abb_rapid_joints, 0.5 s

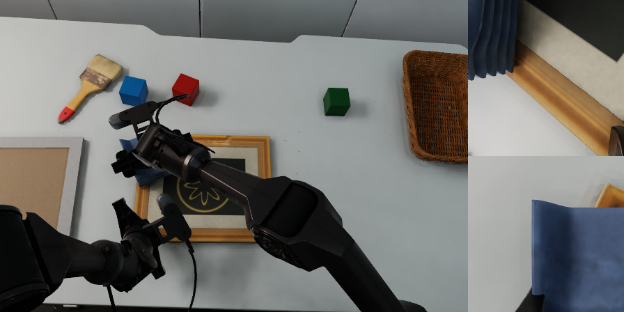R joints 51 145 -119 -17 49 36, 371 133 46, 34 18 -92, 45 -89 -1, 87. L joints -60 108 -29 82 28 -80, 212 140 27, 47 10 -88, -74 -49 -46, 0. Camera 3 1 852, 42 -5 -91, 0 -100 6
T_ROB_R: MoveAbsJ [51.2,144.7,-118.8,-17.1,49.2,35.5], vmax, fine, tool0;
T_ROB_R: g_MoveTo 87.5;
T_ROB_L: MoveAbsJ [-59.9,107.9,-28.8,81.9,27.8,-80.1], vmax, fine, tool0;
T_ROB_L: g_MoveTo 0.0;

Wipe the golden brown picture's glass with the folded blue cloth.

T_ROB_R: MoveAbsJ [41.2,127.4,-82.1,-19.9,29.3,32.4], vmax, fine, tool0;
T_ROB_R: g_MoveTo 45.7;
T_ROB_L: MoveAbsJ [-59.5,109.4,-28.8,83.5,27.1,-81.9], vmax, fine, tool0;
